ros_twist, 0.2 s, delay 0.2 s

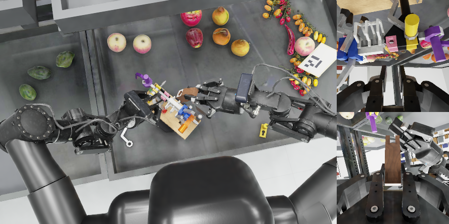R 363 -61 407, 36 87 -34, -88 44 19, 27. L 383 43 295, 49 -57 -66, 81 59 9, 23. Camera 95 30 1314, 23 -2 -97, -9 -100 0

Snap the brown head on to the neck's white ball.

right_twist: {linear: {x: -0.119, y: -0.003, z: -0.054}, angular: {x: 0.55, y: 1.34, z: -0.54}}
right_gripper: {position: 0.000}
left_twist: {linear: {x: -0.071, y: 0.120, z: -0.177}, angular: {x: 0.04, y: 0.65, z: 1.32}}
left_gripper: {position: 0.022}
